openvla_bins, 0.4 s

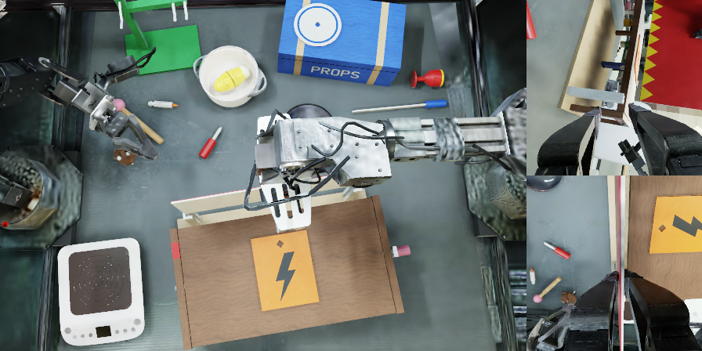R 14 18 714, -3 22 98, 16 96 -21, 3. L -197 -38 845, 81 56 18, 25 -6 -97, 27. Camera 949, -1 -21 -98

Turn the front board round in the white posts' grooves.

128 130 138 128 126 129 0 128 128 128 128 128 128 106
